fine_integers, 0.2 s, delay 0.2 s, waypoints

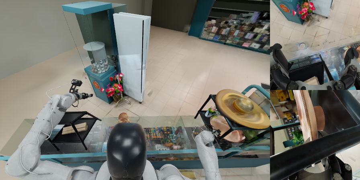R 315 -756 191, 32 -87 -37, -12 36 -93, 8. L 563 355 432, 80 -19 -57, -24 -97 -1, 120. Camera -67 -43 1105, 70 -1 -71, -2 -100 0
31509,-75633,19123,-4161,24104,-16231,812,56333,35504,43240,26820,-3325,14009,12020

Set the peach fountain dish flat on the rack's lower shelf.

31417,-75656,17644,-4300,24170,-16312,0,56333,35504,43240,26820,-3325,14009,12020
